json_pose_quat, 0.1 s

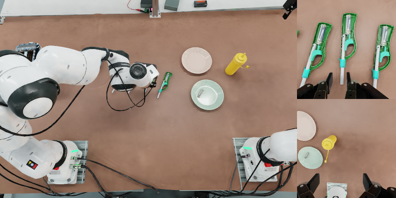R 518 -570 440, -19 -1 -98, 6 -100 -1, 88. L 385 77 62, 24 -5 -97, -19 -98 0, 32. Camera -40 44 1050, 33 1 -95, -2 -100 -2
{"right": {"position": [0.518, -0.570, 0.440], "rotation": [0.000, -0.995, -0.032, 0.097], "gripper": 0.088}, "left": {"position": [0.385, 0.077, 0.062], "rotation": [0.012, 0.988, -0.094, 0.122], "gripper": 0.032}}

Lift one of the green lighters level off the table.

{"left": {"position": [0.386, 0.077, 0.060]}}
